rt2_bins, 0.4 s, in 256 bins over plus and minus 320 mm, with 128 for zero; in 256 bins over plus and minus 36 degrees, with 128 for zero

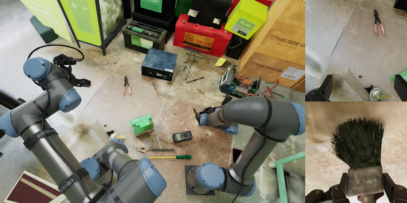R 444 -360 71, 21 52 -83, -84 53 12, 53. L 368 369 503, 45 0 -89, 4 -100 2, 88. Camera -115 5 1166, 52 -1 -85, 3 -100 3

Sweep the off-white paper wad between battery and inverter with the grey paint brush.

0 133 136 128 128 128 128 216 128 128 128 128 128 128 0
